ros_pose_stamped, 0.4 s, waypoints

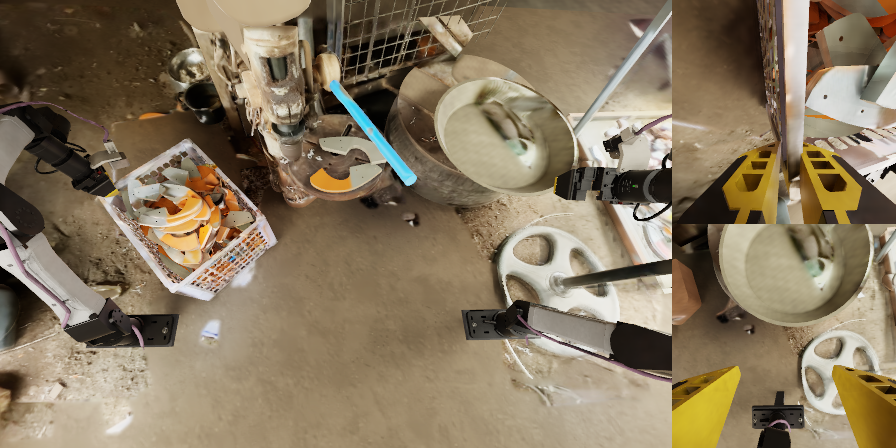R 275 -546 450, 47 0 -88, -2 -100 -1, 94. L 372 598 222, -14 -24 -96, -72 -64 27, 15. Camera 8 13 927, 35 -6 -93, -2 -100 6
right_pose: {position: {x: 0.2749, y: -0.5462, z: 0.4497}, orientation: {x: -0.970, y: 0.012, z: -0.243, w: 0.002}}
right_gripper: {position: 0.0943}
left_pose: {position: {x: 0.3716, y: 0.5981, z: 0.2217}, orientation: {x: 0.905, y: -0.401, z: -0.016, w: 0.142}}
left_gripper: {position: 0.0145}

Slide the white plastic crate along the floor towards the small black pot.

right_pose: {position: {x: 0.2749, y: -0.5462, z: 0.4498}, orientation: {x: -0.970, y: 0.012, z: -0.243, w: 0.002}}
right_gripper: {position: 0.0944}
left_pose: {position: {x: 0.3828, y: 0.6269, z: 0.2401}, orientation: {x: 0.918, y: -0.377, z: 0.016, w: 0.120}}
left_gripper: {position: 0.0000}
